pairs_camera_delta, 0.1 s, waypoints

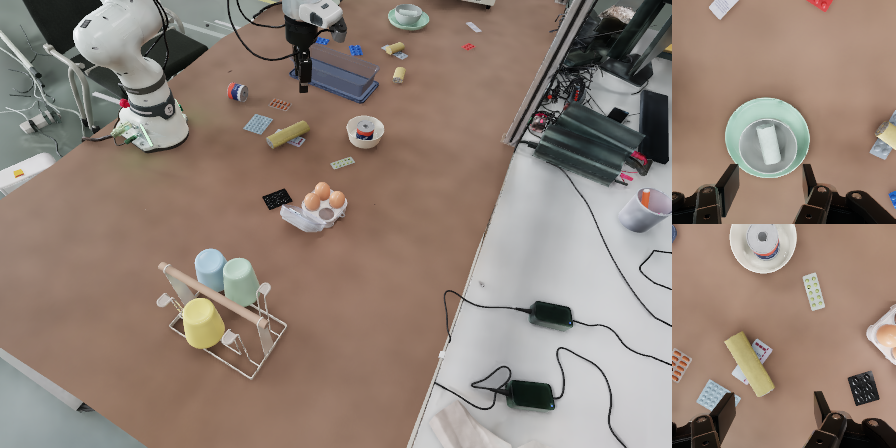R -91 -370 1000, -7 57 82, 20 81 -55, 70. L 372 -1016 1484, -8 55 83, -32 78 -54, 57. Camera 848, 4 -59 -81

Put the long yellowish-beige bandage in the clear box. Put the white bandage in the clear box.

R: position x=-35 y=-11 z=+55 rotation rx=+0.7 ry=-5.2 rz=-9.8 grip=+1 | L: position x=-36 y=+7 z=+52 rotation rx=-1.6 ry=+0.8 rz=-0.2 grip=-1
